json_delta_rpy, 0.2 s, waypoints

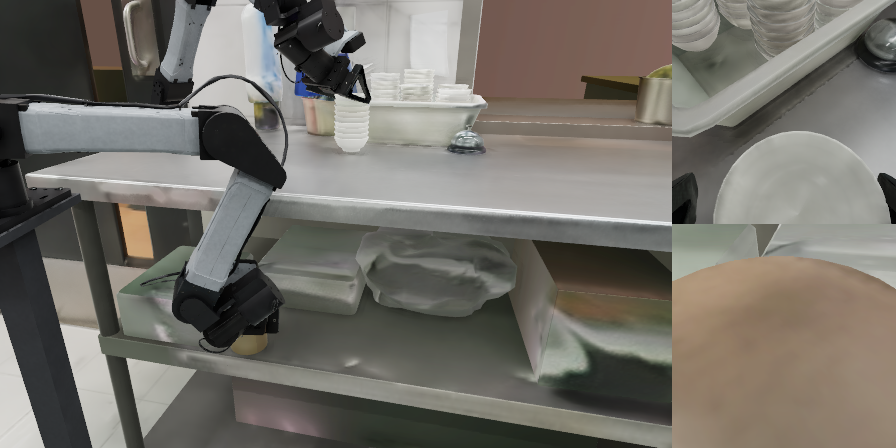R 244 -84 89, 0 92 -38, 100 0 -2, 98. L 450 121 475, 64 50 -58, 60 -80 -2, 90. Camera 422 -825 557, 0 93 -37, 100 0 0

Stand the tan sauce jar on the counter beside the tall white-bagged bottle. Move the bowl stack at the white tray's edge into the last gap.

{"right": {"position": {"x": 0.4, "y": -0.1, "z": -0.2}, "rotation": {"roll": -0.1, "pitch": -0.1, "yaw": -0.1}, "grip": 1.00}, "left": {"position": {"x": -0.6, "y": -2.0, "z": -13.9}, "rotation": {"roll": -0.4, "pitch": 0.4, "yaw": -0.4}, "grip": 0.92}}
